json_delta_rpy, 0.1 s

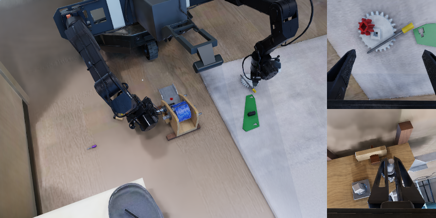R 226 -131 80, -21 50 -84, -97 1 25, 10. L 253 394 122, -8 32 -95, 82 -51 -24, 92. Camera 806 -337 1129, -47 20 -86, 39 92 0

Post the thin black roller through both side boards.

{"right": {"position": {"x": 0.0, "y": 1.4, "z": -0.1}, "grip": 0.00}, "left": {"grip": 1.00}}
